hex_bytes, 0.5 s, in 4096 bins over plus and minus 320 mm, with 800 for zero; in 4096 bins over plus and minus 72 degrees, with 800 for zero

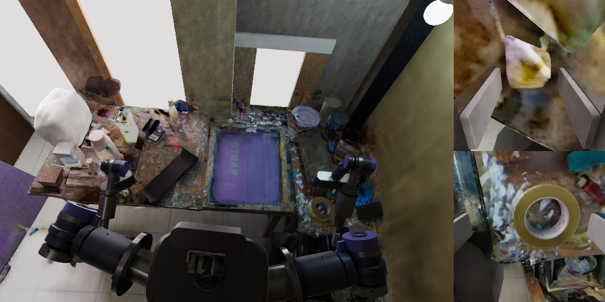R 498 1199 531, 3 100 4, 99 -2 -11, 90. L -518 1354 576, -1 100 0, 84 1 55, 42. Camera 1371, 2 85 53, 100 -2 0

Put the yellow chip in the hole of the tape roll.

8008008008008008000167F57FE7598008017FCD55
